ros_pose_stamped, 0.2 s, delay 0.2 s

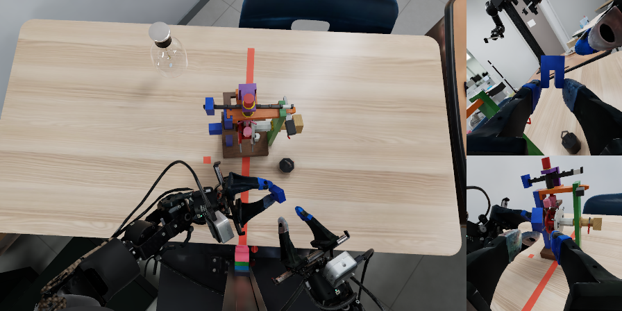R 160 -85 211, 86 51 8, 51 -84 -20, 31. L 202 -51 197, 25 -94 22, -75 -33 -57, 23. Camera 143 19 762, 22 1 -98, 6 -100 0
right_pose: {position: {x: 0.1597, y: -0.0849, z: 0.2114}, orientation: {x: -0.669, y: -0.112, z: -0.686, w: 0.265}}
right_gripper: {position: 0.0306}
left_pose: {position: {x: 0.2019, y: -0.0506, z: 0.1974}, orientation: {x: 0.354, y: -0.515, z: 0.735, w: 0.264}}
left_gripper: {position: 0.0229}

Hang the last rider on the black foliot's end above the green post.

right_pose: {position: {x: 0.1680, y: -0.0794, z: 0.2116}, orientation: {x: -0.673, y: -0.107, z: -0.684, w: 0.263}}
right_gripper: {position: 0.0311}
left_pose: {position: {x: 0.2000, y: -0.0515, z: 0.1962}, orientation: {x: 0.353, y: -0.515, z: 0.734, w: 0.266}}
left_gripper: {position: 0.0000}
